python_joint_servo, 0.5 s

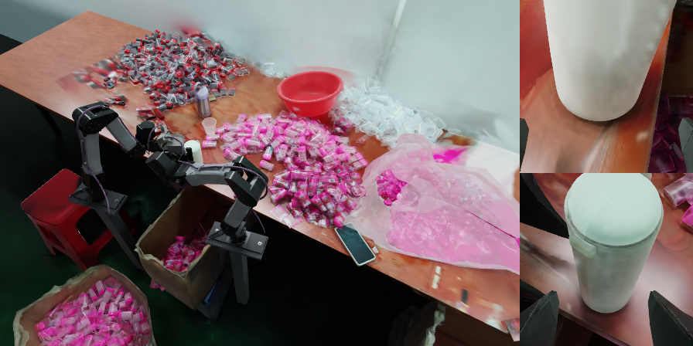R joints 85 70 44 -9 66 31, 173 -40 192, 94 25 -23, 26 -96 4, 49. L joints -24 109 30 61 64 12, 254 36 53, 1 -99 -14, -100 -2 8, 82. Camera -550 -580 1155, 60 19 -78, 31 -95 0
right.servo_j([1.487, 1.230, 0.766, -0.159, 1.158, 0.543])
right.gripper.move(0.049)
left.servo_j([-0.426, 1.894, 0.516, 1.056, 1.112, 0.211])
left.gripper.move(0.082)

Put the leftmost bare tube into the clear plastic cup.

right.servo_j([1.511, 1.211, 0.778, -0.130, 1.233, 0.524])
right.gripper.move(0.050)
left.servo_j([-0.385, 1.729, 0.775, 0.386, 0.981, 0.469])
left.gripper.move(0.083)
